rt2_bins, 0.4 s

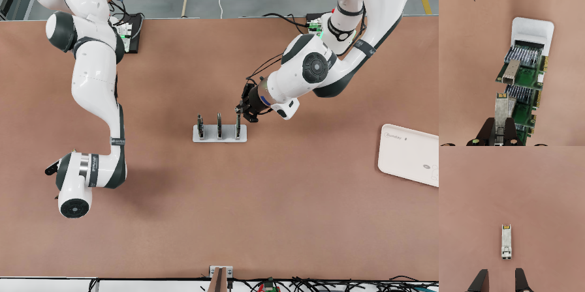R 599 -546 71, -55 -45 -70, -64 77 0, 28. L 445 79 233, -16 -42 -89, 97 8 -21, 13. Camera 862 25 1042, -33 -2 -94, 0 100 -2

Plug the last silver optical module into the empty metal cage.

0 128 128 128 128 128 128 174 124 126 118 128 128 128 255
